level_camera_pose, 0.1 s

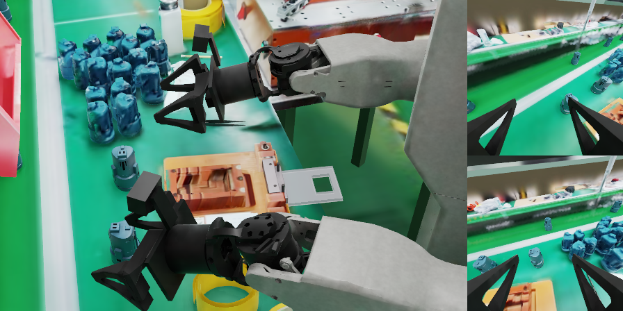R -109 609 789, -96 27 -2, 1 10 99, 89. L -144 613 494, -88 37 31, 34 0 94, 89. Camera 755, 0 68 73, 100 0 0
R473652447404527498501510599089 L464653373412537531534500594089

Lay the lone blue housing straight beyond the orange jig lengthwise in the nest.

R468654442404527493495508600089 L464654374
